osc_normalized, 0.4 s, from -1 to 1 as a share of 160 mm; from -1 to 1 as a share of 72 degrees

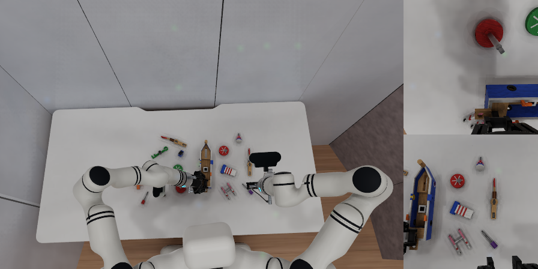R 280 -184 205, 19 4 -98, 5 -100 -3, 30. L 310 2 97, 3 -52 -85, 100 -5 6, 24. Camera 68 22 1350, 34 -1 -94, -3 -100 0

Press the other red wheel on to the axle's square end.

[0.000, 0.000, 0.000, 0.000, 0.000, 0.000, 0.04, -0.033, 0.174, 0.167, -0.045, -0.177, -0.304, 0.79]
